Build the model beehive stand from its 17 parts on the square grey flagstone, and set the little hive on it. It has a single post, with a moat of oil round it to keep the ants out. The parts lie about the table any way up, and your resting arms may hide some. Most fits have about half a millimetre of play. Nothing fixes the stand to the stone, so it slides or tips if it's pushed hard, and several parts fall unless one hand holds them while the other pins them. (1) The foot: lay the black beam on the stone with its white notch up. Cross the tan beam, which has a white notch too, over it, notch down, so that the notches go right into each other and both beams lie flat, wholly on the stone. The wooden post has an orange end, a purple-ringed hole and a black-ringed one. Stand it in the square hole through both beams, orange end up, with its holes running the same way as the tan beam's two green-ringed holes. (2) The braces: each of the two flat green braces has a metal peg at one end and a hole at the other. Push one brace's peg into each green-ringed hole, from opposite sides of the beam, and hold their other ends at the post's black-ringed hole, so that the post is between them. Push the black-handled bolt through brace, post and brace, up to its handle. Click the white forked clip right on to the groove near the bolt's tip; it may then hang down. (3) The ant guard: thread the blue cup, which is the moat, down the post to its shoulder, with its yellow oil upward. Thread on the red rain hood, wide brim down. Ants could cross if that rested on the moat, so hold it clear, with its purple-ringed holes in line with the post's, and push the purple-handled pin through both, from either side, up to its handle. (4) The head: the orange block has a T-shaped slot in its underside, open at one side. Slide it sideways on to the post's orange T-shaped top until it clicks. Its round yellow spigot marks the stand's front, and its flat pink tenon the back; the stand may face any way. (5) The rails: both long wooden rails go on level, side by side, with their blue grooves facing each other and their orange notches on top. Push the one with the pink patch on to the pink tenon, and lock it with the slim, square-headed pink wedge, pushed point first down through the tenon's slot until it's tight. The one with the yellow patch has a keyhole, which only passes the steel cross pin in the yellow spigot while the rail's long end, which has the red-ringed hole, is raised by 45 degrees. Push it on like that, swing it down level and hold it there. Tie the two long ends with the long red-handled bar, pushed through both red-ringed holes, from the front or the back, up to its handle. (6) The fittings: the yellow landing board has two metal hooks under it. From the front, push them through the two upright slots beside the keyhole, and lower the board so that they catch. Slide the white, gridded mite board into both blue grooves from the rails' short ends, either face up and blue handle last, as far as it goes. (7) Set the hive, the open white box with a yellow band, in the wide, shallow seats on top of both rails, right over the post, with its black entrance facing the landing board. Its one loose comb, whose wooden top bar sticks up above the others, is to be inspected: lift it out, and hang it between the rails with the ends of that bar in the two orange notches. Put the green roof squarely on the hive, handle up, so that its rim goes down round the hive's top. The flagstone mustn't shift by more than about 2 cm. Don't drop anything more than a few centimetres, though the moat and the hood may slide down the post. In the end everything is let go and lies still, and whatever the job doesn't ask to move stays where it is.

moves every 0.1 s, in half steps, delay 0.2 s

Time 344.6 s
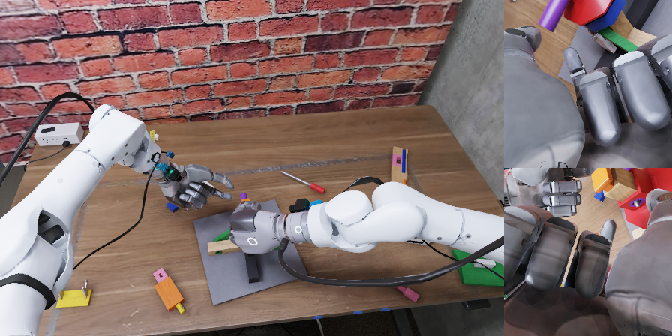C550 R499665354485552584598500518039e622618302 L487670376592515465483599498028e425605298

L493502503
hold
hold
hold
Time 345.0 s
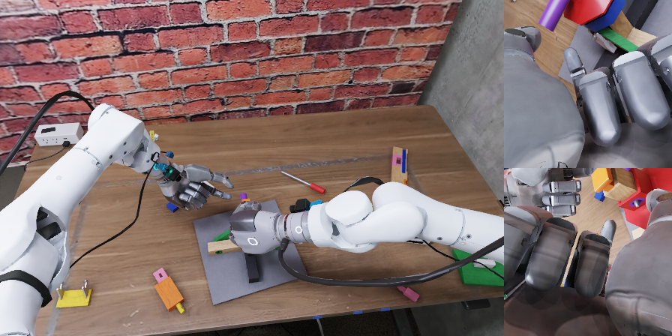C550 R500665354485552584598500518039e622618302 L487670376592515465483598498028e425603298

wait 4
L488496472503512496530
L474492445505524493530
L469494444505522495516
L470500447507526493500
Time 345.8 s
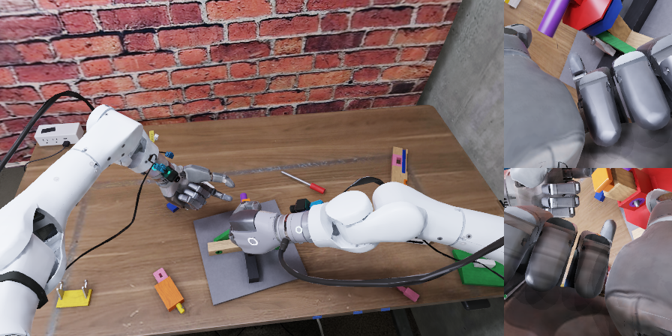C550 R500665354485552584598500518039e622618302 L486669373591514460485599500048e423603297

L471500443510532487500
L465508442512532486500
L466510446512532486500
L471514451514532486500
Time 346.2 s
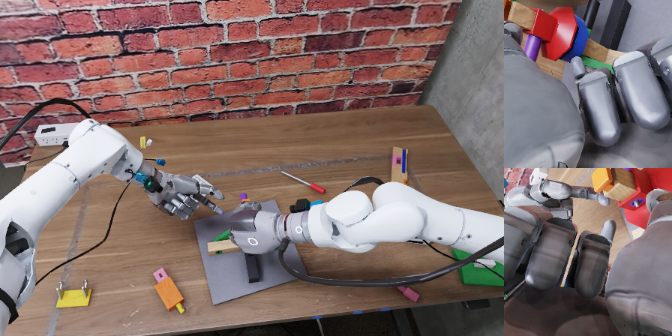C550 R500665354485552584598500518039e622618302 L480668362582511443493599509057e416603292

L472518459516530486500
L469522465518526487500
L471522467521526485500
L473522469525524486500
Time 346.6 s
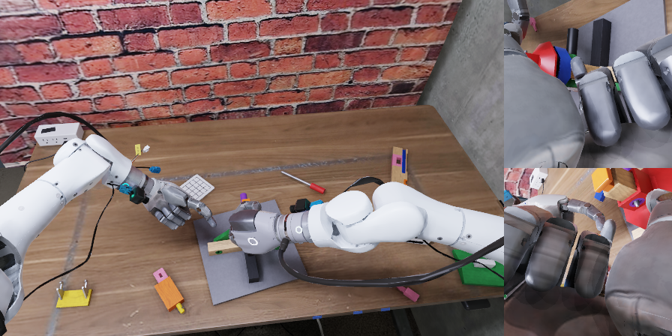C550 R500665354485552584598500518039e622618302 L475670354568512427507597522057e413605288

L476522476526522488500e496510489
L477524478526522490500e497508493
L475526480528522492500
L477526482530520493500
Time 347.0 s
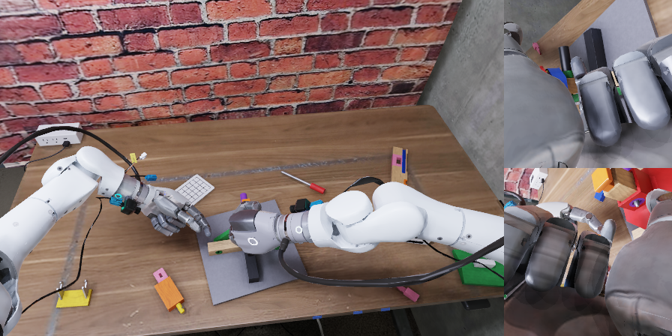C550 R500665354485552584598500518039e622618302 L470674348555520419521591536057e412609285

L481526483530520493500
L480524487531518495500
L482524489533518495500
L484522489533518497500
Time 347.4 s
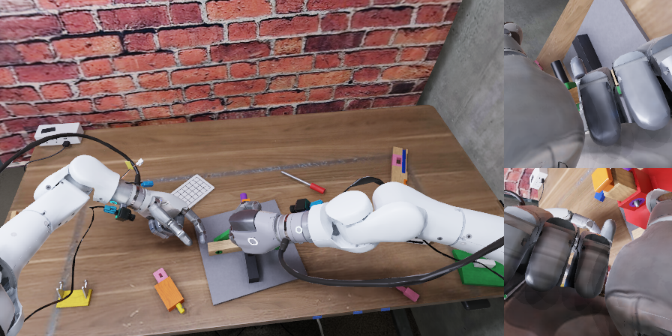C550 R500665354485552584598500518039e622618302 L466679344544535417532580551057e412611284

L482524489533516499500e493500491
L482522489535516500500
L478524486534516501500
L482522489534516501500
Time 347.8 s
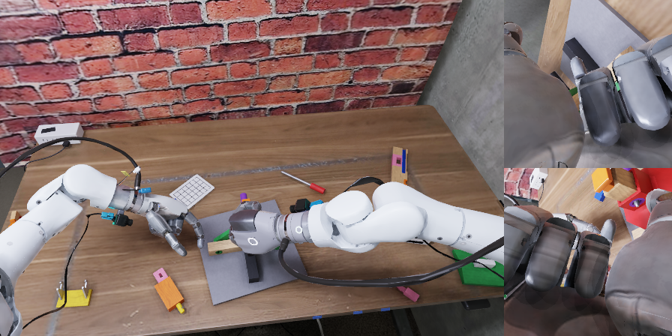C550 R500665354485552584598500518039e622618302 L464683342534554423541565564057e412613282

L484520487532516501500
L486516488534516503500
L486518488534516503500
L486514488534518503500
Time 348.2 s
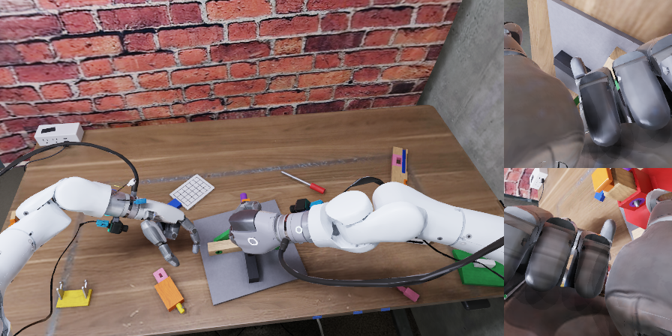C550 R500665354485552584598500518039e622618302 L460688340524572435548549572057e409613279

L486516488534516505500
L486512488534516505500
L488512486534516505500
L488512484533516507500
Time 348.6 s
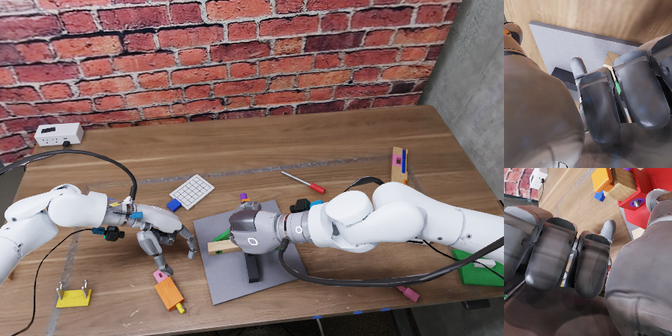C550 R500665354485552584598500518039e622618302 L456692338513587452555534576057e405612274

L487510482533518507500
L489510482533518507500
L489510482533518507500
L487510482533516509500
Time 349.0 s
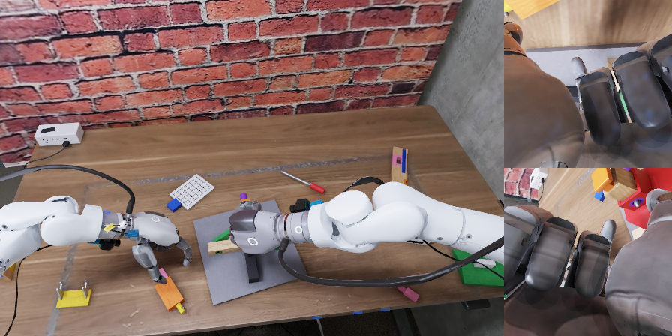C550 R500665354485552584598500518039e622618302 L453696335502596473563519575057e401611266

L485510479531516511500
L487510478529516511500
L489508478525516508500
L493506483519512507500
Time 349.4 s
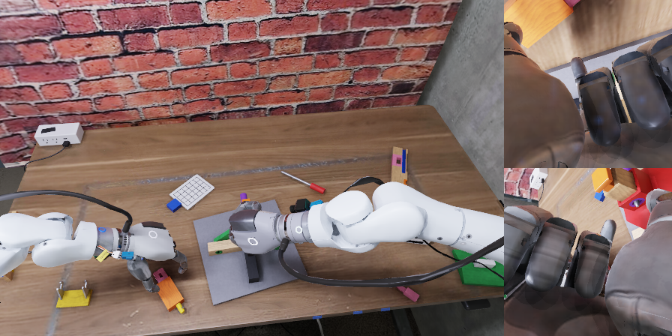C550 R500665354485552584598500518039e622618302 L450699332492600496571508570057e397608256

L492504487515508507500
L494504487514508504500
L492504487512506504500
L494504487511506506500
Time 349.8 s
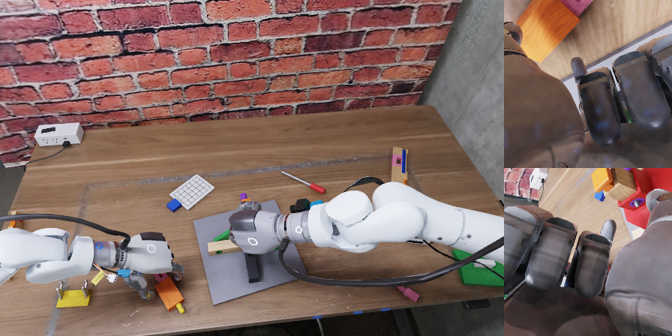C550 R500665354485552584598500518039e622618302 L447700329487599510576503564057e395605249

L494504489513508506500
L497502491510506504500
L499500494
Le501508492
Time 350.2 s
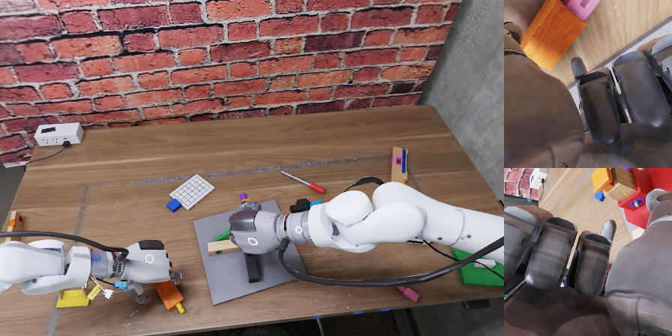C550 R500665354485552584598500518039e622618302 L446702327484597519579501561057e394603245

Le501508494
hold
hold
hold
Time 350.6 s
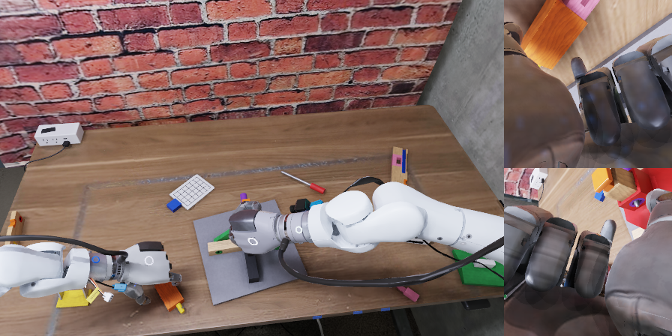C550 R500665354485552584598500518039e622618302 L446701326484597520580500560057e394604244

hold
L502512512
L507522521498498500500
L508522524
L506514515
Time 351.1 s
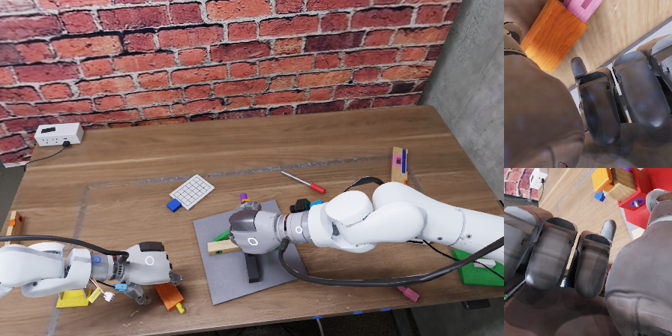C550 R500665354485552584598500518039e622618302 L446703328484597520580501561057e394605245

L501514508
L499516506
L501516504
L502512502
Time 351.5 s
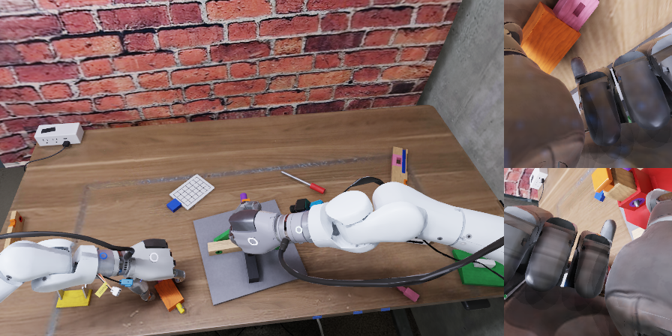C550 R500665354485552584598500518039e622618302 L447706330484597519579501561057e395609248

L502512502500500498492
L499514504500500500492e506520499
L500516502e507522497
L500508500500498498460
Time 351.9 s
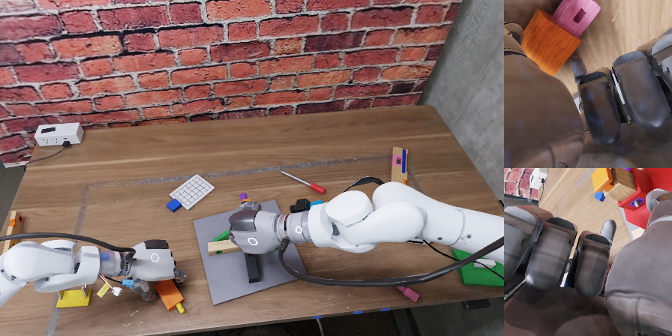C550 R500665354485552584598500518039e622618302 L447709331484597519579501561054e396611249

L500504500500498498460
L500500500500500500462
L500500500500500500462
L500500500500500500462
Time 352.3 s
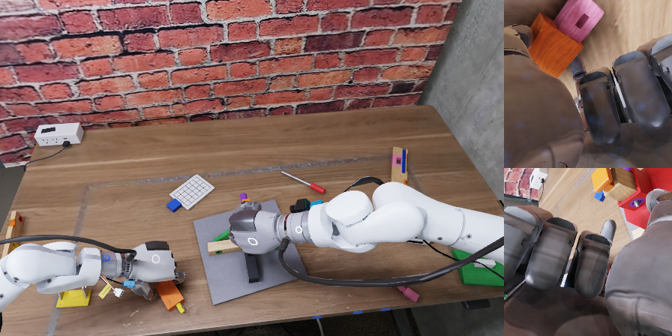C550 R500665354485552584598500518039e622618302 L447710331484597519579501561041e397613249

hold
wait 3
R487488494495504507518 L502472511
R476476486489506516518 L506446523
R466468482488508522509 L511424534504498499490
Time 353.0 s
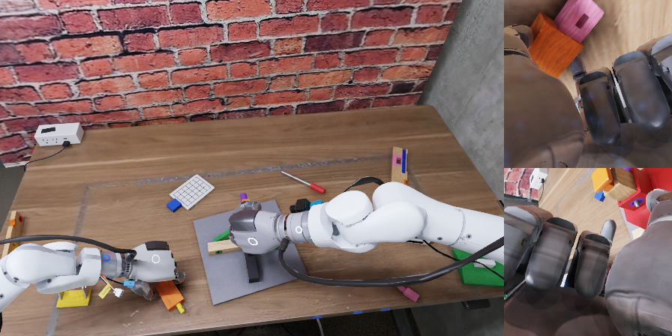C550 R499665353485552584599501517043e622618302 L447710331484597519579501561041e397613249

R474472484488508522500 L514432549506498499490
R480478485489508520500 L517444555506498501490
R484480485489508520500 L524448563506498499490
R489486490492506513500 L515460545
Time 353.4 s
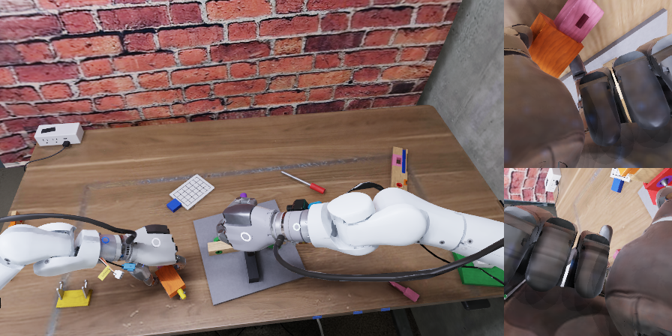C550 R494660350482557580598516511055e623620300 L449699337484597519578501562041e396610251

R492488489492504513500 L515460545504496499490e509514520
R492484489489506516500 L518456550504494499490e510514524
R492484485487508520500 L527446561507496497490
R494488489492506515500 L516464541
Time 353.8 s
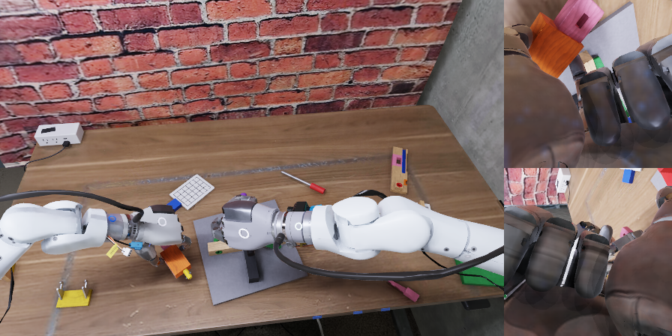C550 R492656348479560577596527505055e624621298 L452692347483596521577499564041e398612256

R496490489492506513500 L517458543506496499490
R496486487489506516500 L521452546506494499490
R496484485489506520500 L527442557507494497490
R498490489492506515500 L520456542505496497490
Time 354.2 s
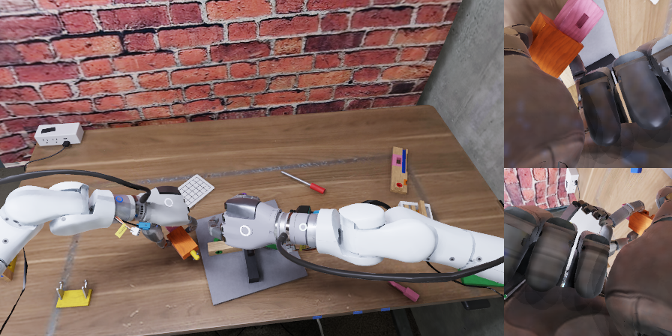C550 R491654346476563574593538498055e626623294 L455684355483596523575497566041e400613261

R500492488492506513500 L518456539505494497490
R500488488489506516500 L522452542505492497490
R500488486487508520500 L530440550505492497490
R502492490492506515500 L523454534504494499490
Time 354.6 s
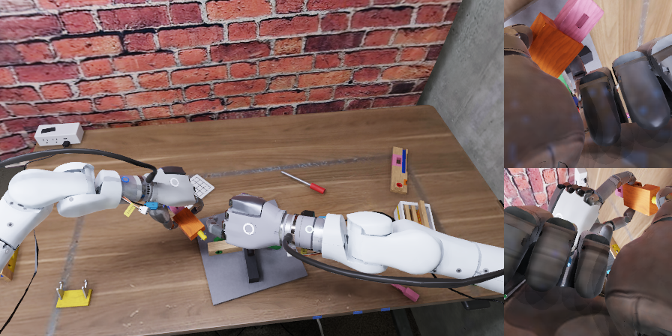C550 R491651344472564571588547492055e628623290 L459676363484596524572495569041e401612265

R502494488492504513500 L526452528503494496490
R504490486489506516500 L534448528501492496490
R504488486489508520500 L543434533503490494490
R504494488492506515500 L533452522503494496490
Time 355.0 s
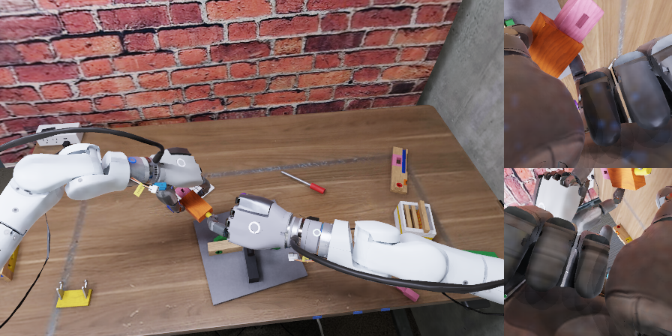C550 R491649342467566568581556485055e630624286 L464667369484596524568493573041e403612269

R506496489490506513500 L538456506499496494490
R506492489489506516500 L549454498495492493490
R506490487489508520500 L562446494493492493490
R506496489492506513500 L543460495497496495490
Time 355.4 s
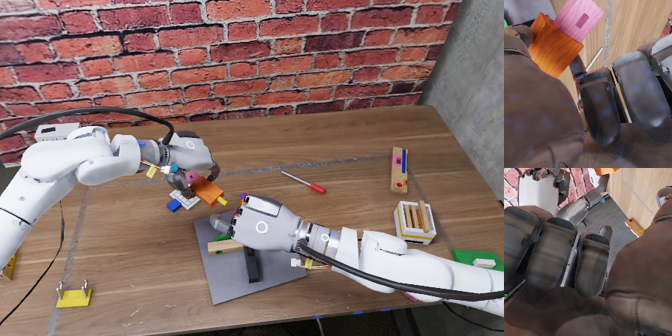C550 R492647340463567565574563477055e632624282 L471659372486596522563492577041e404611272

R506496489490504513500 L543470485495498495490
R508490489489506518500 L551476470491498494490
R512492490489508520500e506514464 L567472460491500494490
R508498489492506513500e503514470 L547482471494500497490
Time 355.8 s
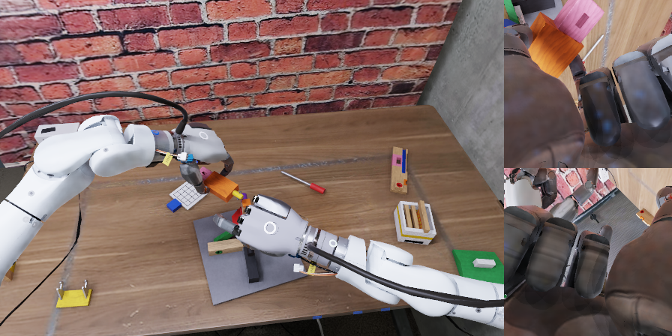C550 R494646338458567562565569469055e634625278 L480652370488598516560494580041e405611274

R508496491490506513500 L544492467492500497490
R509490491489508518500 L549498457490500496490
R512492490489508520500 L563498447488504496490
R509500491492506513500 L545500463492504499490
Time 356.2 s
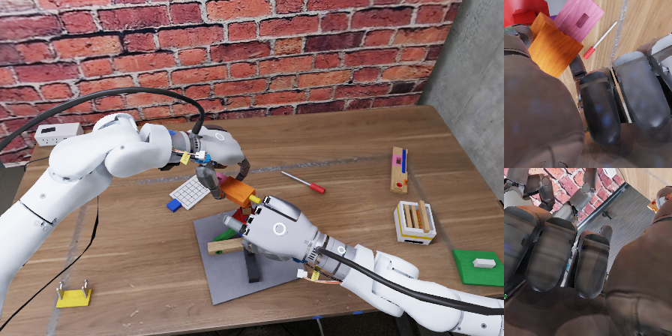C550 R495644336454566559556574461055e635626273 L489649363490599510559497581041e406612274

R514498490489508518500 L521500483e508512503
R518492487483510528500 L505500497e504510499
R523498485479512531500 L504496499
R525498486479512529500e502516452 L502496500
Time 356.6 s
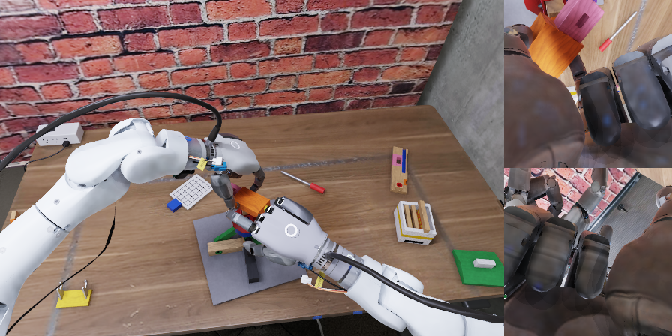C550 R498643334448564557543577453055e636627268 L496650357491599506560501580041e407614275

R524498488481514529500e500518449
R526496490481514531500
R526500490479514531500
R524502492479512531500
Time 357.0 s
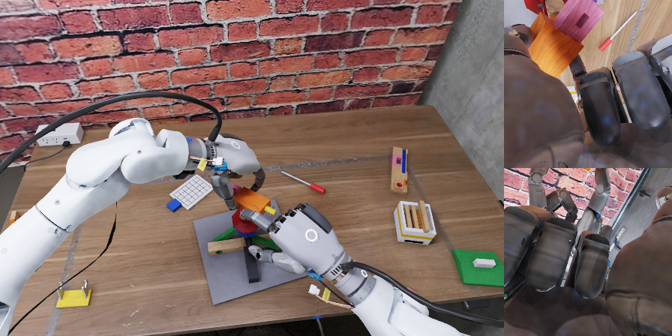C550 R503642332439559553521577439055e636630260 L496650357491599506560501580041e407614275

R523500494481512531500
R525502498481514531500
R524506500481514531500
R522508502481514529500
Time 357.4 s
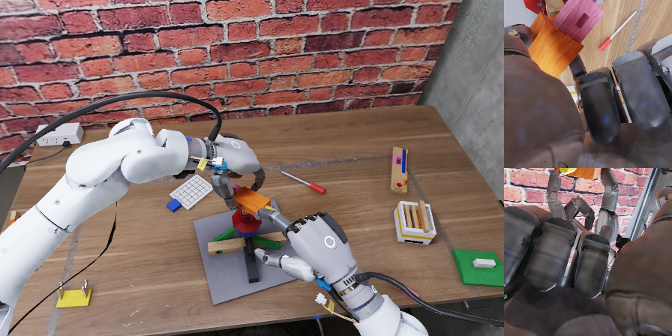C550 R507641331431552551499569428055e636632253 L496649357491599506560501580041e407614275

R520508503481514529500
R519506505481512531500
R517508507481512531500
R516508511481514529500e466534446
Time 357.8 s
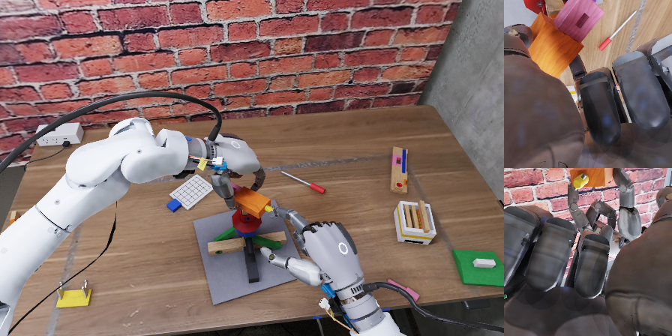C550 R512642331425543551478556420055e632637245 L496649357491599506560501580041e407614275

R514510514481514531500e457538440
R516514517479514531500
R513514520481514529500
R507510521481514531500
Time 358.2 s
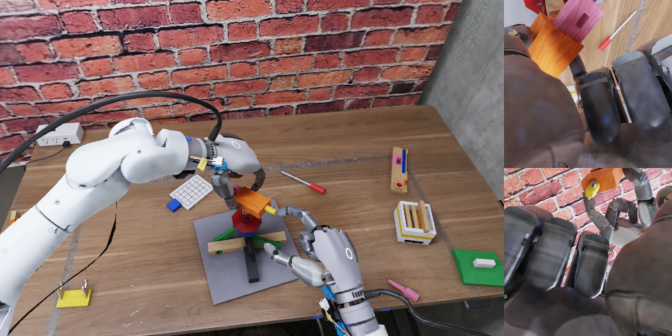C550 R514643333421533552460537416055e626643236 L496649357491599506560501580041e407614275

R502512525481512531500e433538451
R500512526483512530500e427536450
R503514521489510518500
R499512516492506511500
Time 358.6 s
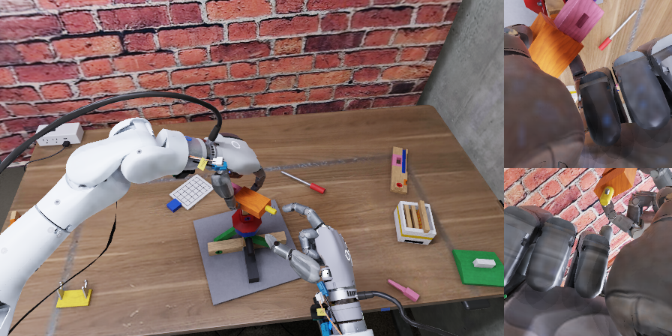C550 R515645338420522555447516417055e616650229 L496649357491599506560500580041e407614275

R495508515492504509500
R495506517494504509500e459514479
R495506517494504509500e455514475
R499510516494506509500
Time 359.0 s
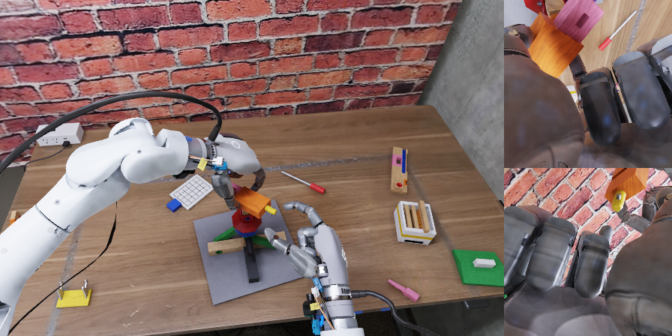C550 R515646341420518557443506418055e609653225 L496649357491599506560500580041e407614275

R498510514495504507500
R496508514495504507500
R496502510e479506493
R499502504e485502492
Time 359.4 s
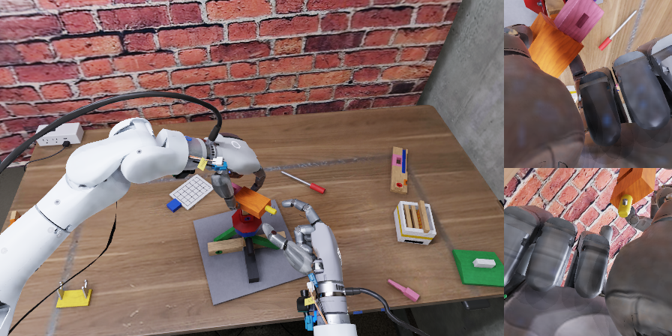C550 R514648344421516559440499420055e602655223 L496649357491599506560500580041e407614275

hold
hold
hold
hold
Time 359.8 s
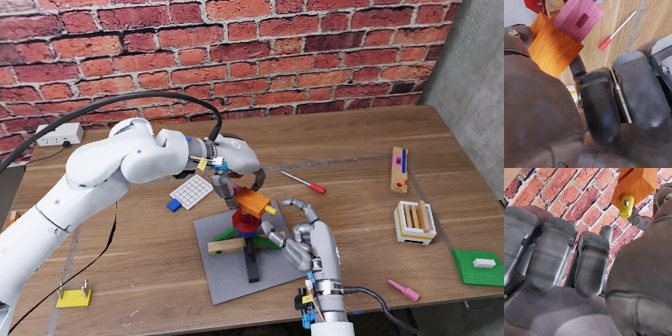C550 R514648345421515559440498420055e600656222 L496649357491599506560500580041e407614275

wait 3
R488502510502498500500
R479506517
R474504520504496499500
R484502512
R488500510e482506501
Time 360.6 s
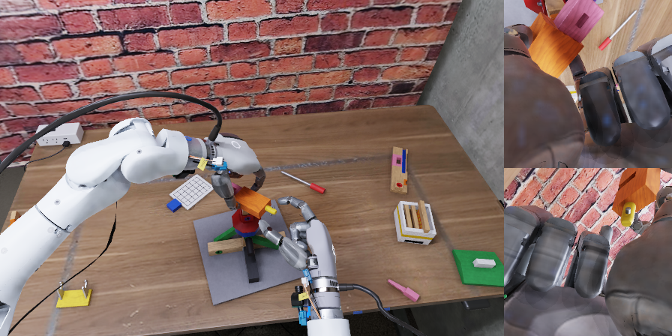C550 R512649347421515559440499420055e598657224 L496649357491599506560500580041e407614275

R486500510e476506498
R488502510
R491502507
R489500508
